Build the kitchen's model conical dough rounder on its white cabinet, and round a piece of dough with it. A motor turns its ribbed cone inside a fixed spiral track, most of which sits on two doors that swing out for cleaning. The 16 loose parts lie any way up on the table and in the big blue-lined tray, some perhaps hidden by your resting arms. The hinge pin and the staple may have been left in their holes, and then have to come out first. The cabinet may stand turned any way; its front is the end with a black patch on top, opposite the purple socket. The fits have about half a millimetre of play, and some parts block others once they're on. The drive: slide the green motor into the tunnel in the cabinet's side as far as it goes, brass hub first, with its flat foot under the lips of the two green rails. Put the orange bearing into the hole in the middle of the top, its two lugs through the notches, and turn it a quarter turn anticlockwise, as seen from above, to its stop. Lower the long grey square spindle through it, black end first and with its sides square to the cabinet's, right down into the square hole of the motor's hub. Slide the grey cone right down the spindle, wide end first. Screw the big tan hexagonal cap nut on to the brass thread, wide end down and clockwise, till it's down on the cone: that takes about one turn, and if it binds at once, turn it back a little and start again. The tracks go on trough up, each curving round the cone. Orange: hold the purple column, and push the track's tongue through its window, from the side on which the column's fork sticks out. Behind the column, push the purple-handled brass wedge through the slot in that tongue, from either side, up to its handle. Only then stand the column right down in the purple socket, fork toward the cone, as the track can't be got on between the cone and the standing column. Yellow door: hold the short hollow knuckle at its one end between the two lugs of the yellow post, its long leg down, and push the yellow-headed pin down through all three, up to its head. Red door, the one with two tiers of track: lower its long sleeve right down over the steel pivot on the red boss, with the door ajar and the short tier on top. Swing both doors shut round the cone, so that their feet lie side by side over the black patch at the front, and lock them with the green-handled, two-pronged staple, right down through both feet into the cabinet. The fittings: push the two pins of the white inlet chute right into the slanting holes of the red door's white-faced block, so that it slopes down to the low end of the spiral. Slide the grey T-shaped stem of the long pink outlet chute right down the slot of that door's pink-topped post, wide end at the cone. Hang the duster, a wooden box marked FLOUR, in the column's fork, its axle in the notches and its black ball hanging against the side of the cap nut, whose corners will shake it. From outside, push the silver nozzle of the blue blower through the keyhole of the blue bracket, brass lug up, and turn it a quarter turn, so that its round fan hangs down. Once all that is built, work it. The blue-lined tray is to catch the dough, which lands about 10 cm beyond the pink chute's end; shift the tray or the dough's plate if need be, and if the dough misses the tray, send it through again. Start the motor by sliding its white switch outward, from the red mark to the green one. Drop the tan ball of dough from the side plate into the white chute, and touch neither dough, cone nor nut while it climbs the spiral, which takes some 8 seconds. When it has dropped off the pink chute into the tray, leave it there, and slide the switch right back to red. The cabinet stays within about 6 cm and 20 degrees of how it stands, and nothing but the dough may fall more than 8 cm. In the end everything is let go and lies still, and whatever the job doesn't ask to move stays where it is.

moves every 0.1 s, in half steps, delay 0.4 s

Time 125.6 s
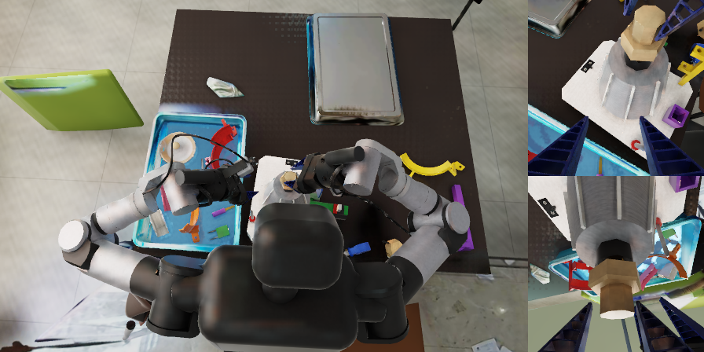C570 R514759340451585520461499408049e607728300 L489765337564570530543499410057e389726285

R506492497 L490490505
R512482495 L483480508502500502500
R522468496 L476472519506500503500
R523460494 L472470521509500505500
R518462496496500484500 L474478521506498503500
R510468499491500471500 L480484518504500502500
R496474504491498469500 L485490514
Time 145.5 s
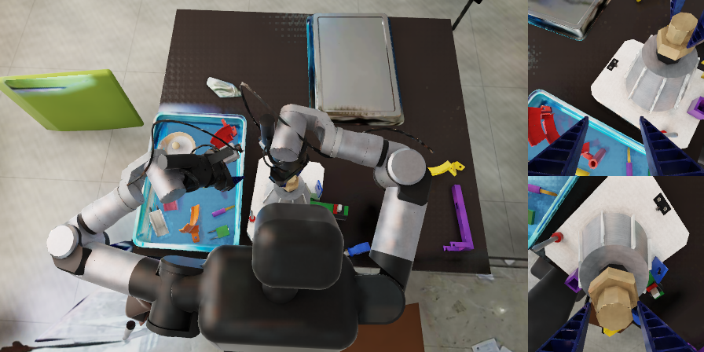C570 R516763339501600500574500567051e572692320 L479758347561570536543509410057e387719282

R513454505502502504493e518456482 L474532497492484503500
R529466505507506505493 L476532498494484503500
R546492501509510509495 L476532500494482503500
R556510500510514515500 L478532498494482503500
R566522499510516515500 L478532498496482502500
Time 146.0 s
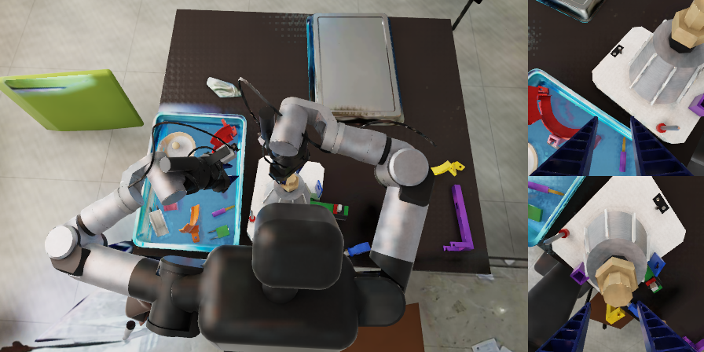C570 R516754338500600499574500567049e573687318 L474764346555575537553503415037e386719281

R564524501510518515500 L478534498498482500500
R561526502510518515500 L480534498498482500500
R561526504509518513500 L480534498498482500500
R559528506507520513500 L479534496498482500500
R559530508507522513500 L479536496498480500500
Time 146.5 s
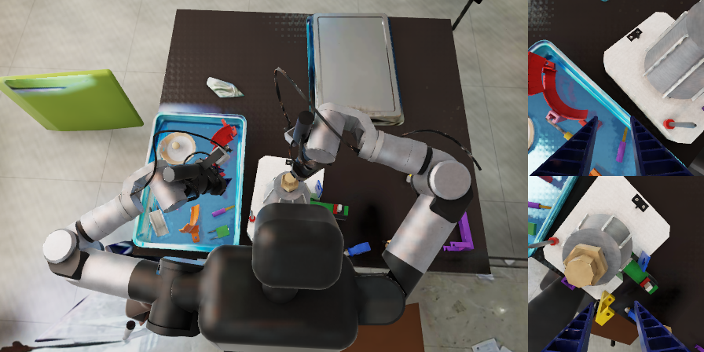C570 R529754340489599509582504557044e592685310 L467772347546578543567501426037e385720277

R559534508507522513500 L481536496498480500500e504536481
R559536508507522511500 L481536496500480498500
R559536508507522509500 L482534498500480498500
R557536508509522509500 L481534496500480498500
R557538510509524509500 L479534496502480498500
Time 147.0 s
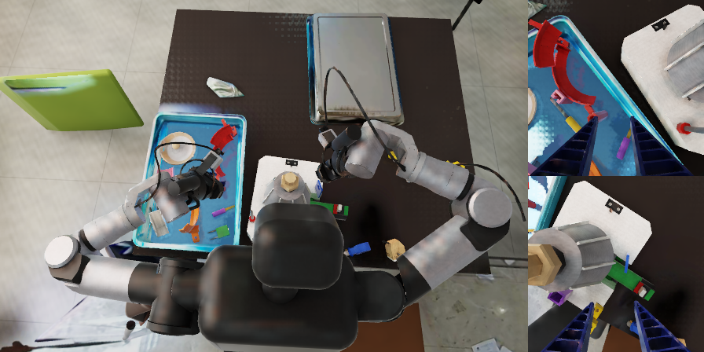C570 R545761342479596520590511542044e611689296 L461781347537578550580501440037e385724273

R557540508507524509500 L479536494500480498500
R557540508507524507500 L481536496500480498500
R559542508509524505500 L482536498502480498500
R557542506509524505500 L479536496500478498500
R557542504507524505500 L478536496500478500500
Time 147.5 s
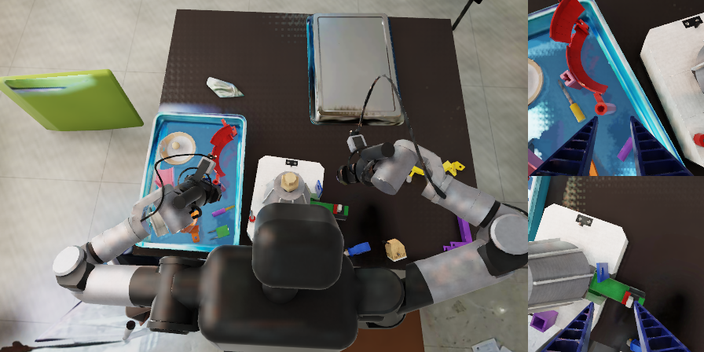C570 R559770346475591534596518523044e621690281 L455790347528577558590501456037e386733267

R555542506508524503500 L480536500502480500500
R557542506508526501500 L480538498500480498500
R555544504508524501500 L478538500500480498500
R555544504510524499500 L478538502502480498500
R557544504510524497500 L480540500502480498500e529540473
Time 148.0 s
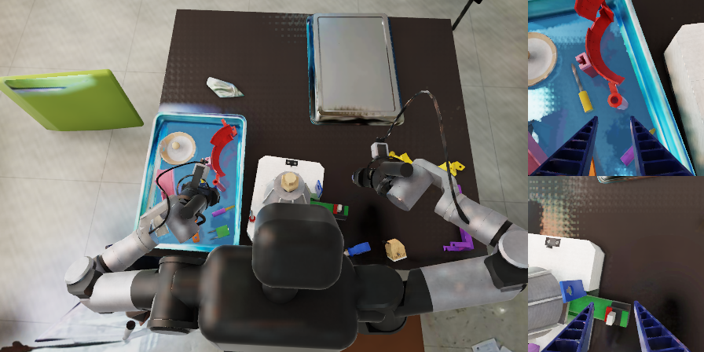C570 R574779350479586547597522503044e625691272 L450798347517575564597500474037e390743261

R555544502510522497500 L482540500502480500500e532540477
R553544503510522495500 L482540502500480500500
R553546503509522493500 L484540504500482500500
R555546502509520491500 L486532505500486500500
R557546502509520491500 L490530503500490500500
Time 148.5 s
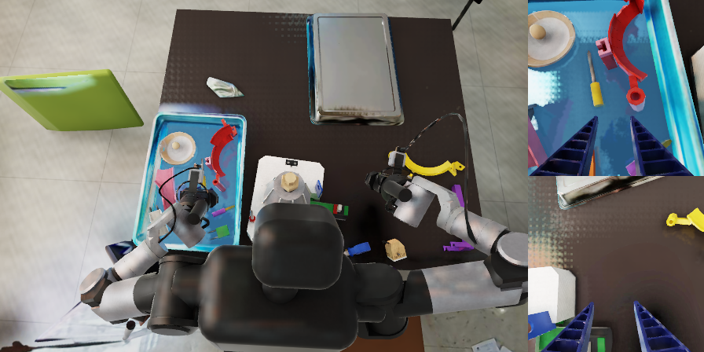C570 R588790353492580560596523483044e626693269 L444807348506573568600499492037e396752255

R555546502511520489500e504552504 L492520505500492500500
R555546502511518487500e502558502 L498516502500494500500
R553546503511518487500 L496512504500494500500
R555544506511518485500 L498512502
R553546505510516483500 L496512504500496500500
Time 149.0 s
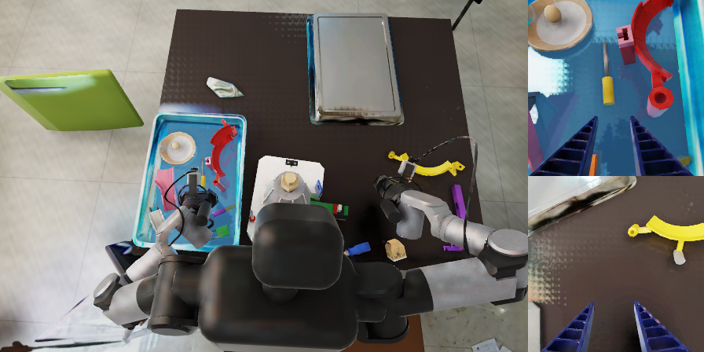C570 R601799355508573567593520468044e627700271 L441815350497573568600500505037e402758253

R555546504510514481500 L496512504502494502500e517514494
R548546501508512483500 L498510504e517514494
R540538502507510485500 L500512500
R532532501505506487500 L498508502500498500500
R520516500501504492500 L498504500
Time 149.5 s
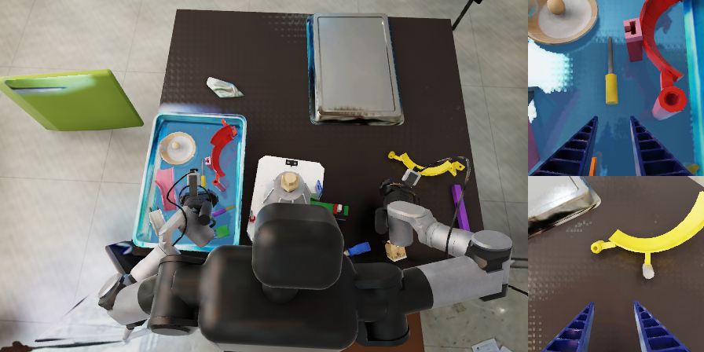C570 R616812357530562573589511455044e626716274 L440818350493573568600500510037e405761253

R518514498501504494500 L498504502
R517514504503502494500 L498504502500498500500
R518518500501502494500 L500504502
R516514500501502494500
R512510499501502494500 L500504502
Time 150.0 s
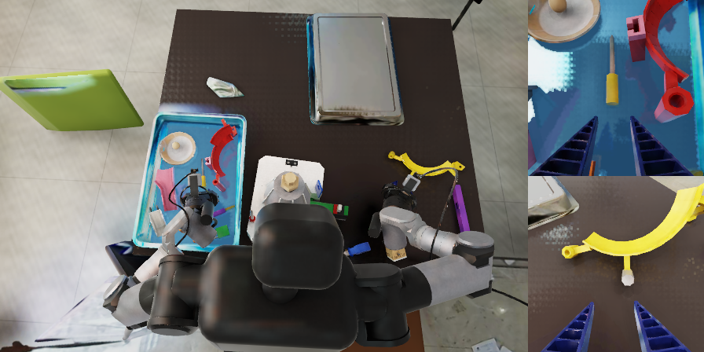C570 R623819358541554573586504450044e623727275 L440820351492573568599500511037e407763252

R510510497
R510510499500502496500 L500502502500498500500
R510510499502502496500
R510508499502502496500
R510506497
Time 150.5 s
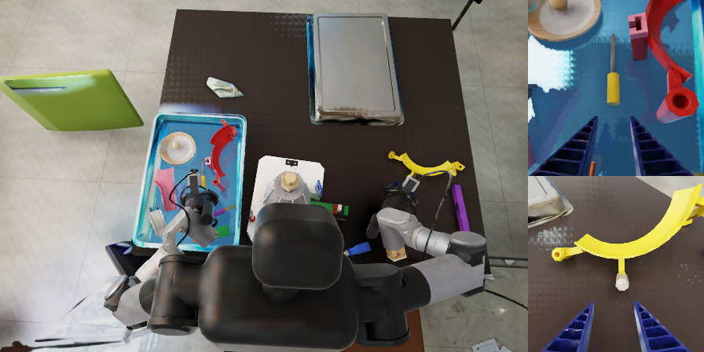C570 R626823359544551574586501449044e621731276 L439821351491573568599500512037e407763252

R504502498
hold
hold
R507506505
R513510513
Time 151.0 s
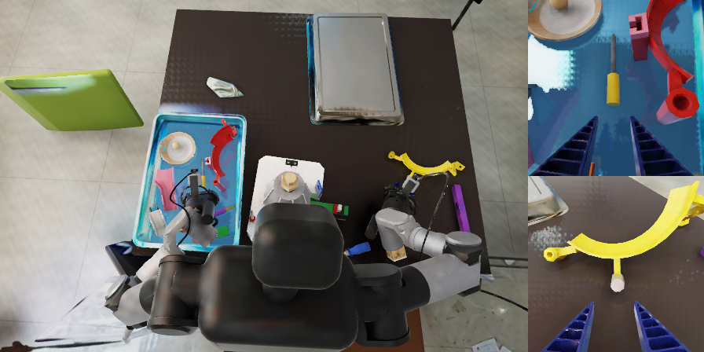C570 R628824359546549574585499447044e620734277 L439821351491573568599500513037e408763252

R520512520500500496500
R521512524
R512506515
R511504513
R512508517
R512508517
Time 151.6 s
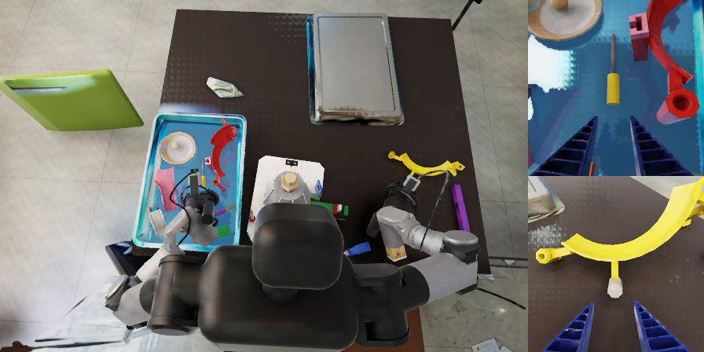C570 R630827362547549574585498448044e619735278 L439821351491573568599500513037e408763252

R509504513
R507504511
R507504511
R507502511
R507502513
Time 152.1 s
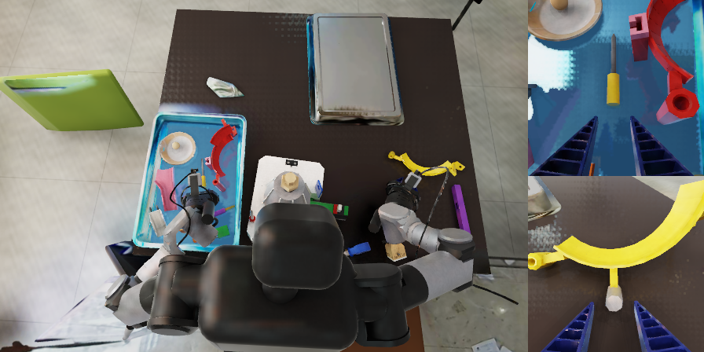C570 R633829365547549573585497448044e617737280 L439821351491573568599500513037e408763252

R507502511
R503500508502500500460
R502496504502500500460
R500498502500502500471
R502498502500502500483
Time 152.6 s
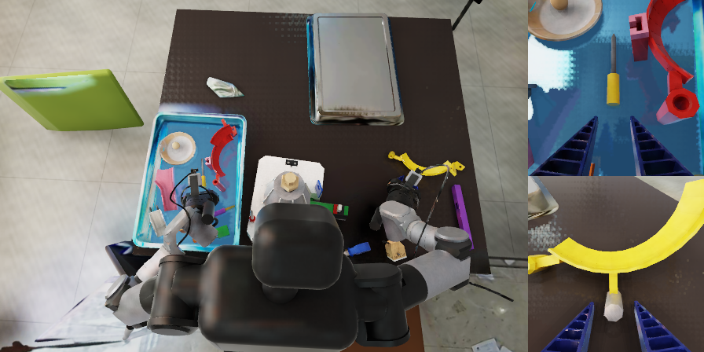C570 R634831367547549573585497448044e616739281 L439821351491573568599500513037e408763252

R500498502500500500483
R500498502500500500483
hold
hold
hold
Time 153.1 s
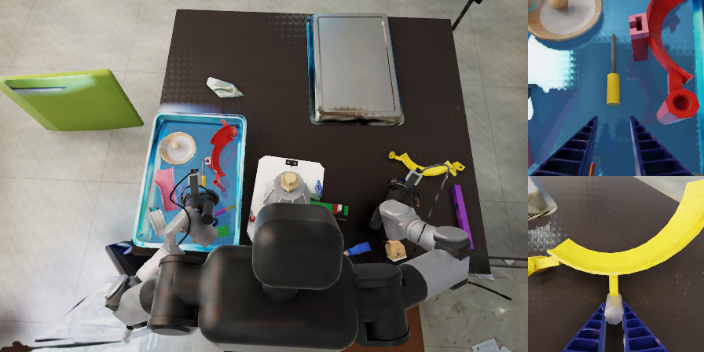C570 R635831368547549573585497447017e615739281 L439821351491573568599500513037e408763252

hold
L499508506500500500506
L497514514500498500506
L496518521
L496520522498500500500
L496522521
L498518518
L499516512
L501512510
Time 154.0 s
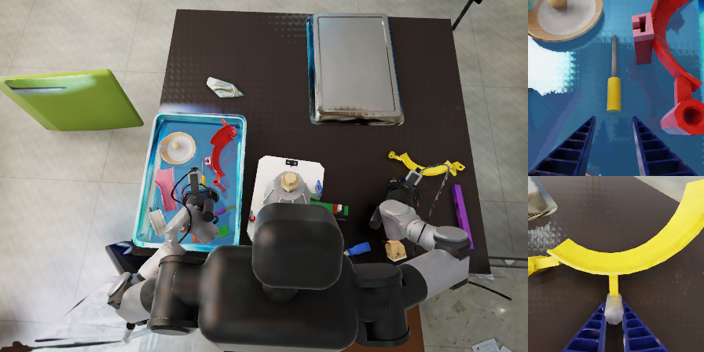C570 R635831368547549573585497447017e615739281 L439825354490573568599501514042e409764254

L501510508
L500506504
L502506504
L503508508
L501508508
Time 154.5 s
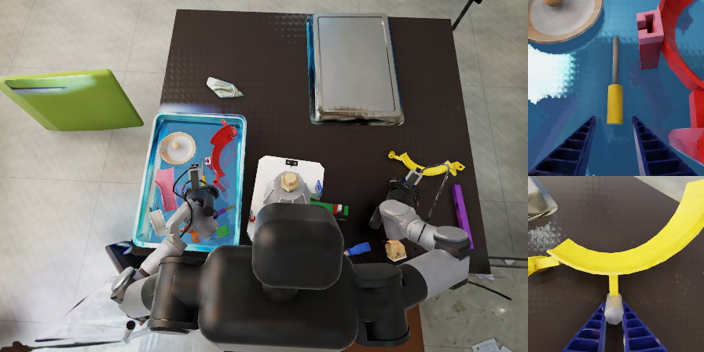C570 R635831368547549573585497447017e615739281 L438829358490573567599501514042e410765258

L501508506
L502504504500502498460
L502502502500502500460
L498500502500500500473
L500500500500500500484
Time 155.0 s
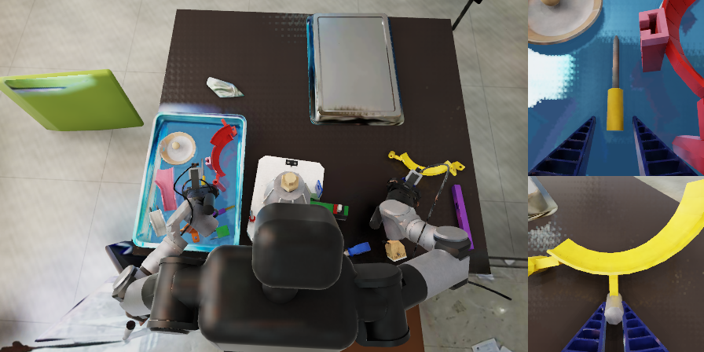C570 R635831368547549573585497447017e615739281 L437830359490573567599501514042e411766259

L500500500500500500484
L500498500500500500484
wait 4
R500490500 L500486500
R500482500 L500474500
R498472502 L500458502
R496468500 L500448502
R491464495498496498490 L504436500493494487490
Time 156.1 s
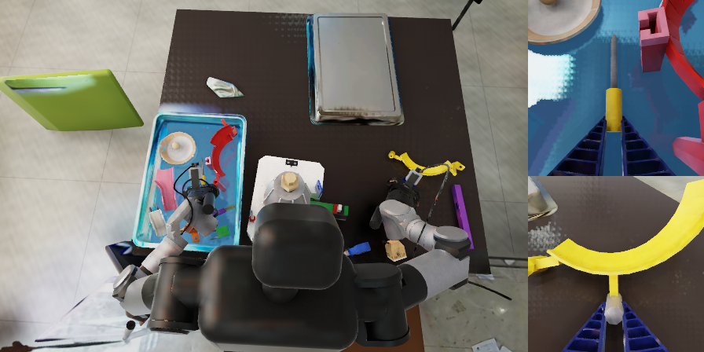C570 R635830368547549573585497447017e616738281 L438830360490574567599500514017e411766259

R487466489494494499490 L508432495483488476490
R476474482488490497490 L512426495486488477490
R467478477483486496490 L521432486486488481490
R463480476482484498490 L528438477486490481490
R466478477481482496490 L530438477486490483490
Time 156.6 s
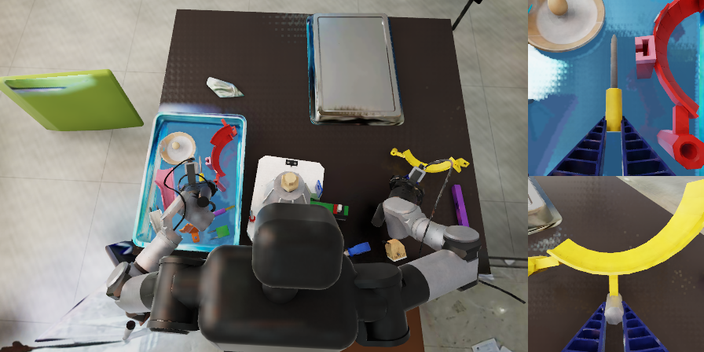C570 R634822367547549573585496448017e619732280 L438819358493578562598494518017e407763262

R464476480483482496490 L530440475486488485490
R462476480484482498490 L534440476486490483490
R462476482486480497490 L533444472486490483490
R462476482486480497490 L534444474486488485490e491472547
R462478480484482500490 L537446472484490486490e481458550
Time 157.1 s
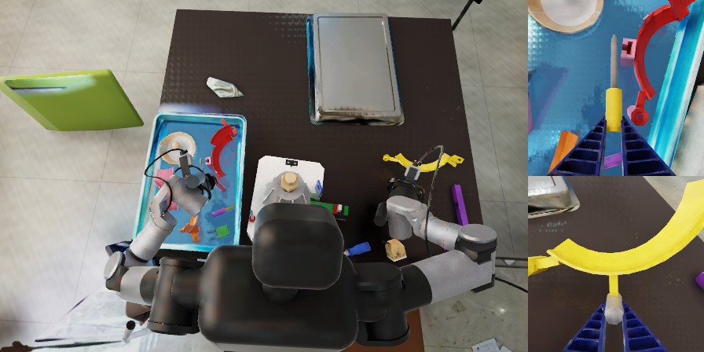C570 R627815362540558571591484461017e623721279 L444803352501588548593482531017e406760271

R462476484486482499490 L533448472485490488490
R462476484486480497490e507474485 L535450472484488486490
R462476482486480497490 L535450472485490488490e474438543
R462476484488480499490 L537450472485490488490e480440540
R460476486488480499490 L539452472484488486490
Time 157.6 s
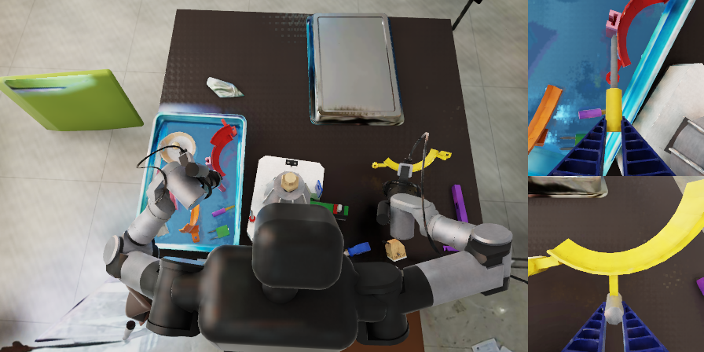C570 R619809357531567568595478478017e625712277 L452790344510593536587474543017e406755282

R462476484488480499490 L541454472482486486490
R460476484488480499490 L543454471482486486490e499460532
R462478484486480499490 L544456473482488486490e499460530
R460478484486480499490 L545458473482486486490
R460478486488480499490 L548460475480484486490
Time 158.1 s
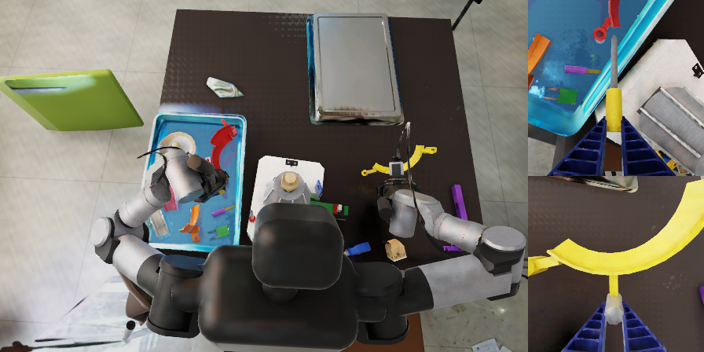C570 R609802353520575563596474501017e626703274 L464776334520596521576471559017e402742293

R458478486488478499490 L551462473480486484490e504468522
R461476488488478499490 L554464474480486484490e498462518
R461476488488480501490 L552468477480484486490
R461478488490480501490 L558472478480484484490
R461478488490478499490 L562474478478484484490e506478516
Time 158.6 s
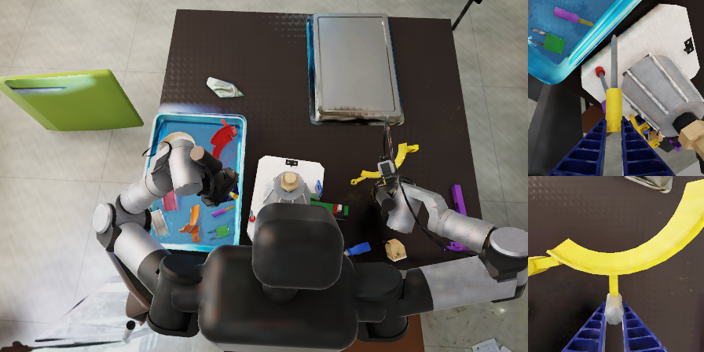C570 R599796348509583555594474523017e626698272 L477765326532595507563474573017e404735301

R460480486488478499490 L564476479478482484490e503472514
R461480488488478501490 L561482484480482486490
R461482490488478501490 L567486483480484486490
R463484492488478501490 L569488485482484486490
R463484492488478503490 L569494491484484486490e526512513
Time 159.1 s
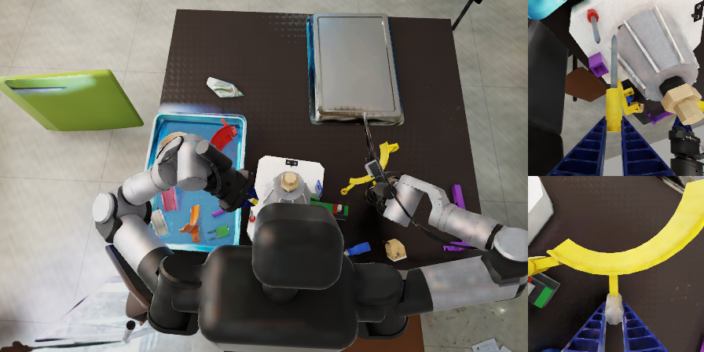C570 R589791344500589546587477544017e626694272 L492757319545589495547481586017e406729306

R465486492488478503490 L570498493484486486490e528514513
R469488491488478503490 L570502495485486488490
R469488491488478503490 L570504497487486489490
R475492494492482503490 L570504499489486489490
R480494498494486503490 L568504501491488491490
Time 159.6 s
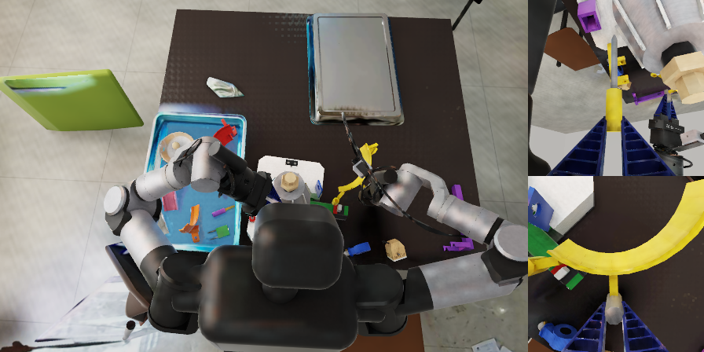C570 R581787340491593535577484562017e625693275 L508754316557581489532490594017e412731310

R488498497496494500490 L540502500495494494490
R490498499498496500490 L534500499498496496490
R490500497496492502490 L540500502498494496490
R488500499496492502490 L540500500497496494490
R494500501 L522500502
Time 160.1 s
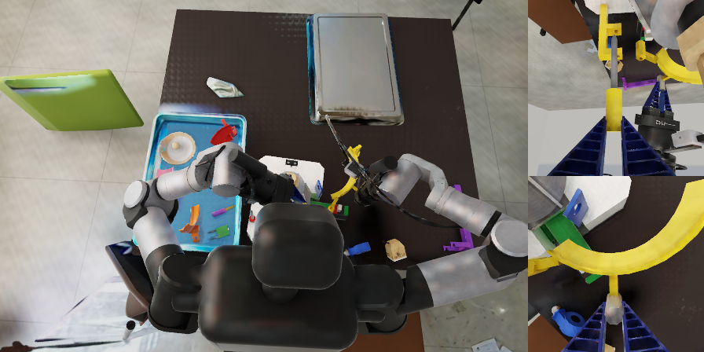C570 R574785338484596523564492576017e623693278 L527755315567574488519499598017e422737313

R490498497496494502490 L516500500
R485498495494490503490 L520498502500496498490
R484500498496492502490e499514508 L520496500
R488500497496494502490e501514506 L516496498
R490504497496494502490 L514496499
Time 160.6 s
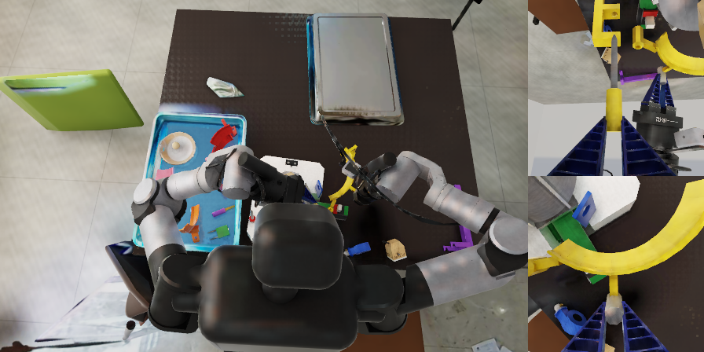C570 R572784337482596520560495580017e623694280 L535755315569571489516500599017e427738315

R494502499 L510498501
R494502497498496502490 L510498501500498498490e510508499
R492502497496494502490 L510498501e512508499
R492504497496496502490 L510498499
R490502497498496502490 L510498501
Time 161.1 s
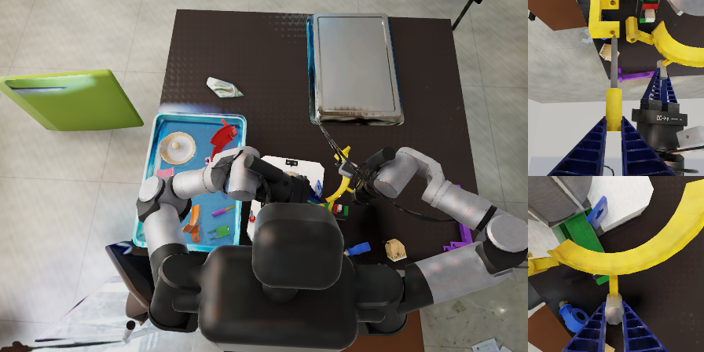C570 R569784337480597515555498584017e622696282 L539754315570571490515500599017e431738316

R494502499 L506500501
R496502498
hold
R496502498
R496502498
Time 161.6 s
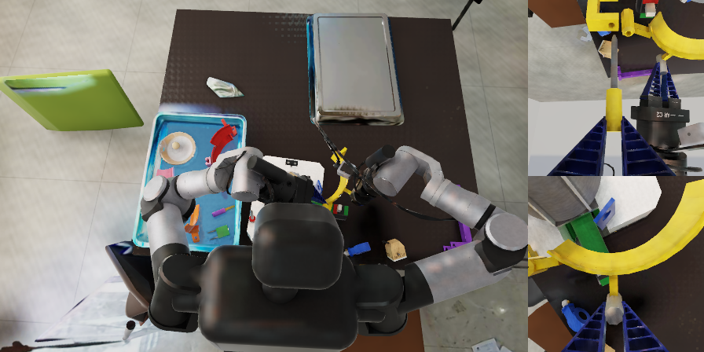C570 R568784336478597513552500586017e622696282 L541754315571570491514499599017e433739316

R496502498
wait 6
R498502498
R496504496
R495504494500498502490
R495506494
R495504494
R493502493
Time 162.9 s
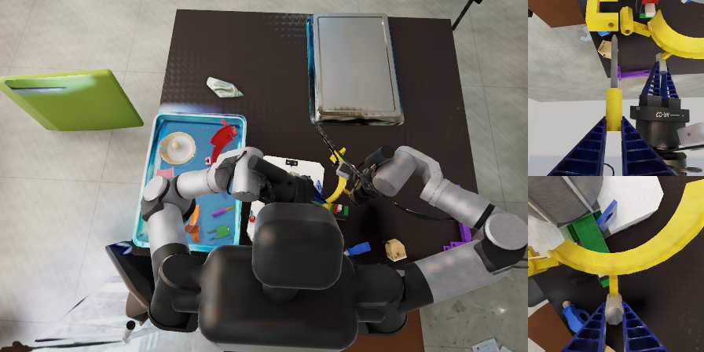C570 R567784336478597513551501586017e622697283 L541754315571570491514500599017e433739316

R493500493
R493500495
R494500497
R494500497
R493500495
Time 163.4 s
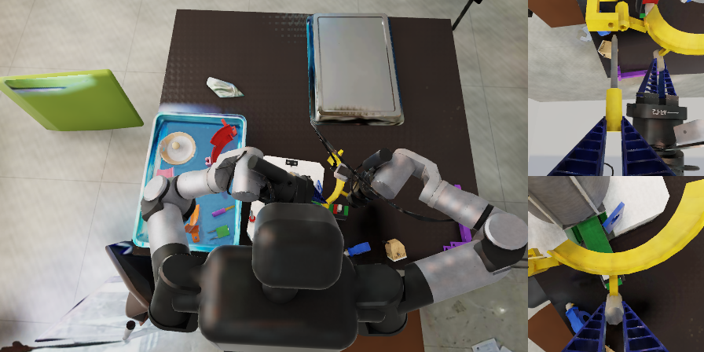C570 R565785335477596512551501586017e622697283 L541754315571570491514500599017e433739316

R491498495
R491498495
R491500495
R491500493
R491500493
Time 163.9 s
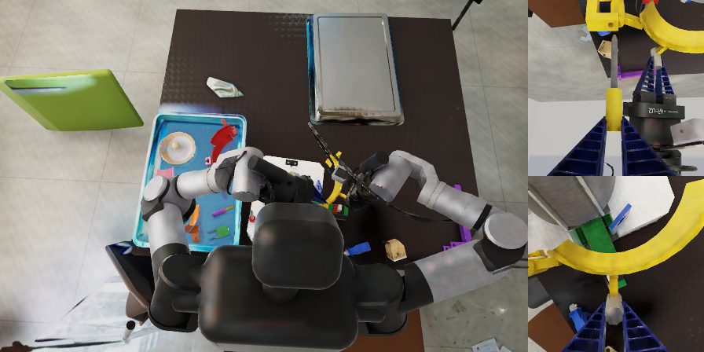C570 R563785333477596512551501586017e622697283 L541754315571570491514500599017e433739316

R496498496
hold
hold
hold
hold
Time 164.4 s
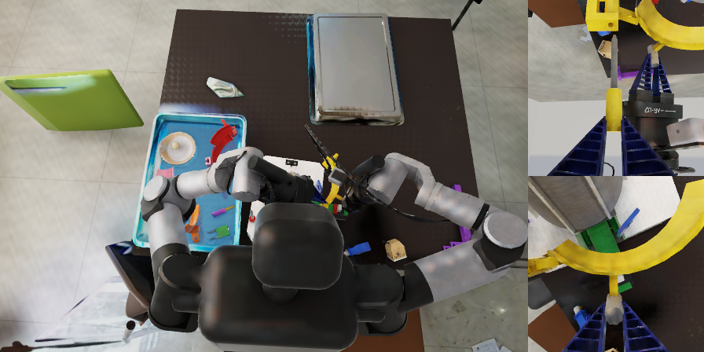C570 R561785331476596512551501586017e622697284 L541754315571570491514500599017e433739316

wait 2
R500502500 L500502498
L500506498498500502490
L500508496
L498510496498500504490
L498512496
L498510500
L498510500
L500510500
